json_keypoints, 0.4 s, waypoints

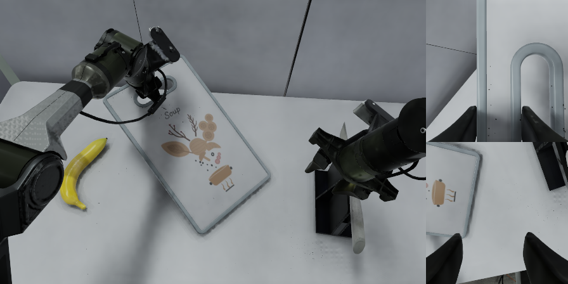R 309 -150 216, 18 29 -94, -44 -83 -34, 48. L 550 216 164, 54 8 -84, -60 -66 -45, 36. Camera 18 8 710, 57 6 -82, 10 -99 0
{"right": {"points": [287.7, -184.5, 328.6, 324.6, -121.3, 227.6, 294.3, -178.1, 204.2]}, "left": {"points": [485.7, 205.7, 265.0, 533.3, 197.5, 151.7, 567.0, 234.0, 176.9]}}

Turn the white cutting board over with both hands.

{"right": {"points": [298.2, -172.1, 333.3, 338.0, -100.7, 238.9, 297.8, -149.0, 210.6]}, "left": {"points": [485.5, 175.3, 318.3, 560.1, 174.6, 223.7, 572.9, 184.0, 235.9]}}
